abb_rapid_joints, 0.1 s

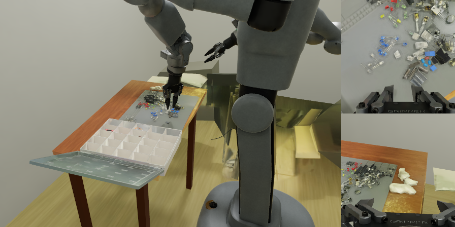R joints -121 72 72 134 20 -33 -37, 301 -351 190, 78 20 -59, 26 -97 1, 102. L joints -31 -76 102 -107 -152 16 -45, 355 -7 69, 14 -6 -99, -54 -84 -3, 30. Camera -34 991 648, 31 -81 -50, -93 -36 0
T_ROB_R: MoveAbsJ [-120.9,71.8,71.6,134.3,20.1,-32.6,-37.1], vmax, fine, tool0;
T_ROB_R: g_MoveTo 101.8;
T_ROB_L: MoveAbsJ [-30.7,-76.4,102.3,-106.8,-151.5,16.1,-45.2], vmax, fine, tool0;
T_ROB_L: g_MoveTo 29.5;

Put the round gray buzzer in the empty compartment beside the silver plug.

T_ROB_L: MoveAbsJ [-25.9,-79.3,96.8,-101.7,-153.5,15.6,-50.6], vmax, fine, tool0;
T_ROB_L: g_MoveTo 30.0;
